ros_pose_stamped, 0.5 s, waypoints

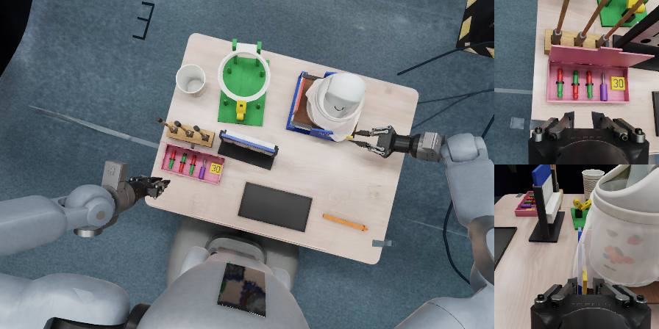R 482 -241 94, -1 82 -58, 100 1 0, 21. L 209 271 127, 26 -25 -93, 0 -97 26, 26. Camera 273 36 1138, 4 1 -100, 26 -97 0
right_pose: {position: {x: 0.4820, y: -0.2413, z: 0.0944}, orientation: {x: -0.624, y: -0.632, z: -0.323, w: 0.327}}
right_gripper: {position: 0.0215}
left_pose: {position: {x: 0.2090, y: 0.2714, z: 0.1272}, orientation: {x: 0.983, y: 0.016, z: 0.130, w: 0.129}}
left_gripper: {position: 0.0260}

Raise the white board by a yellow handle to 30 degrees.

right_pose: {position: {x: 0.4833, y: -0.2306, z: 0.0884}, orientation: {x: -0.624, y: -0.632, z: -0.324, w: 0.327}}
right_gripper: {position: 0.0190}
left_pose: {position: {x: 0.2085, y: 0.2713, z: 0.1269}, orientation: {x: 0.983, y: 0.016, z: 0.134, w: 0.126}}
left_gripper: {position: 0.0259}
